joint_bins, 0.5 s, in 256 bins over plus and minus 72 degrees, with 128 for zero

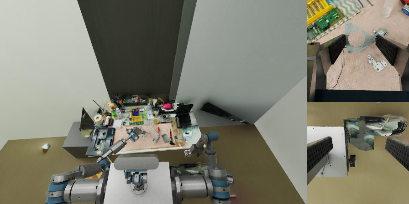R joints 118 -61 -85 -115 39 140 13, 288 -410 223, 2 1 -100, 0 -100 -1, 92. L joints -113 -107 132 -58 9 54 -16, 638 34 72, 50 -25 -83, -53 -84 -6, 58. Camera -109 -45 1377, 67 -3 -74, -3 -100 2

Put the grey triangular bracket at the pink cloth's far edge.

128 128 128 128 128 128 128 251 108 117 125 184 129 91 111 147
